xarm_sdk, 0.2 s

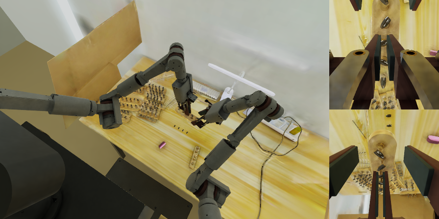R 483 -97 158, 5 47 -88, -99 10 0, 54. L 490 -45 163, -2 -26 -96, -99 11 -1, 7. Camera 78 -165 853, 45 27 -85, 51 -86 0
right.set_servo_cartesian([483.2, -96.9, 158.3, 179.8, 27.9, -95.9])
right.set_gripper_position(591)
left.set_servo_cartesian([490.4, -44.7, 163.4, -179.5, -15.3, -96.3])
left.set_gripper_position(73)

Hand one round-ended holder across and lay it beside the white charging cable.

right.set_servo_cartesian([483.7, -95.8, 153.4, 179.8, 28.0, -95.7])
right.set_gripper_position(606)
left.set_servo_cartesian([490.3, -44.7, 163.3, -179.5, -15.3, -96.3])
left.set_gripper_position(0)
